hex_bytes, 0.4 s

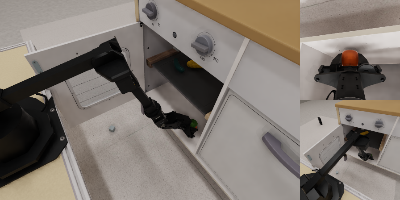R 154 561 347, 72 64 27, -35 0 94, 36. Camera 742, 0 76 65, 100 0 0

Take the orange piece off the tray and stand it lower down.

7E18117FF8027E3800048
